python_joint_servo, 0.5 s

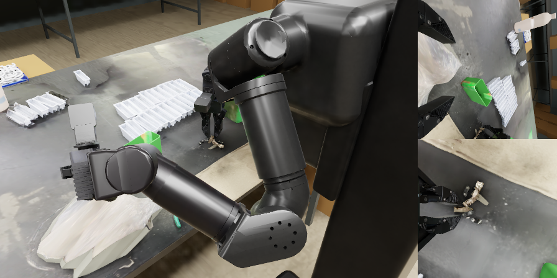R joints -64 -22 93 -92 18 39 73, 411 -25 15, 0 0 -100, 84 54 0, 22. L joints 33 8 61 -139 2 43 -76, 263 447 205, 75 -30 -59, -37 -93 0, 103. Camera -404 630 740, 64 -50 -58, -62 -79 0
right.servo_j([-1.118, -0.388, 1.617, -1.610, 0.317, 0.688, 1.275])
right.gripper.move(0.022)
left.servo_j([0.568, 0.138, 1.061, -2.420, 0.039, 0.746, -1.323])
left.gripper.move(0.103)

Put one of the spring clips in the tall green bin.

right.servo_j([-1.117, -0.391, 1.618, -1.620, 0.319, 0.692, 1.278])
right.gripper.move(0.010)
